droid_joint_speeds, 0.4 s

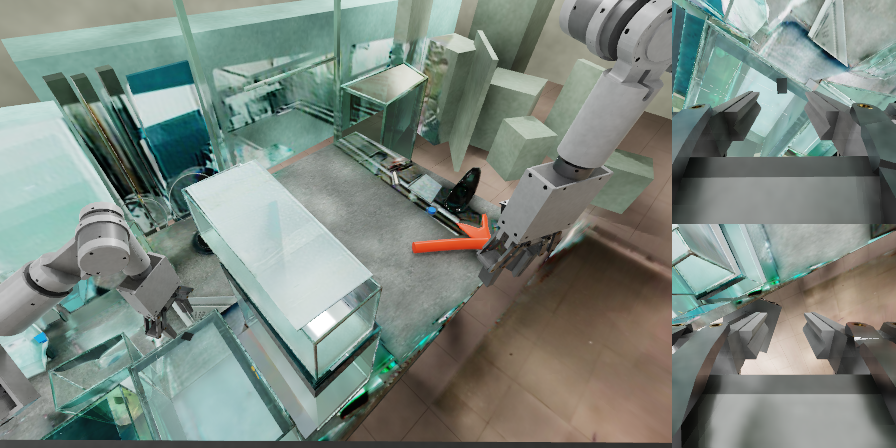R joints 5 49 23 -116 105 103 77, 401 -270 635, 0 0 -100, 34 -94 0, 41. L joints 63 75 -60 -110 -36 117 -135, 451 364 354, 0 0 -100, 96 -28 0, 51. Torso joints 176. Base. Camera 104 -1 1062, 68 0 -73, 0 -100 1

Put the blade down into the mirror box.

[0.00, 0.00, 0.00, 0.00, 0.00, 0.00, 0.00, 0.45, 0.15, 0.00, 0.05, 0.14, 0.17, -0.26, 0.05, 0.39, 0.000, 0.000, 0.000, -0.002]
